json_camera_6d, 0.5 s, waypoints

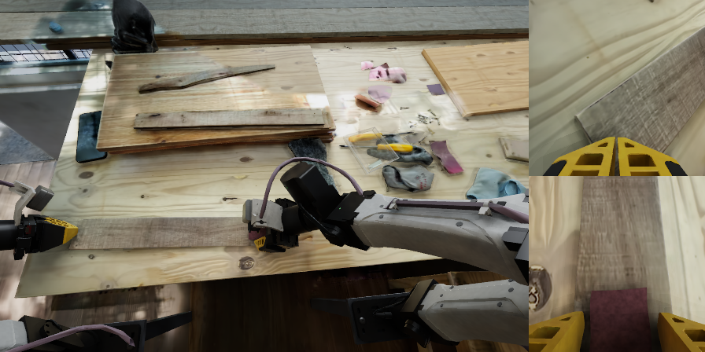R -10 123 556, -71 33 62, -1 -89 46, 47. L -428 121 538, 65 9 76, 74 18 -65, 0. Camera 577, 4 -44 -90
{"right": {"position": [-0.010, 0.123, 0.556], "rotation": [-0.703, -0.325, -0.632, -0.006, -0.887, 0.462], "gripper": 0.047}, "left": {"position": [-0.428, 0.121, 0.538], "rotation": [0.196, -0.979, -0.049, 0.738, 0.181, -0.650], "gripper": 0.000}}

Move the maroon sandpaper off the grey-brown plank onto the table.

{"right": {"position": [-0.008, 0.120, 0.557], "rotation": [-0.714, -0.320, -0.622, 0.007, -0.892, 0.452], "gripper": 0.046}, "left": {"position": [-0.431, 0.131, 0.546], "rotation": [0.218, -0.975, -0.044, 0.741, 0.195, -0.643], "gripper": 0.000}}
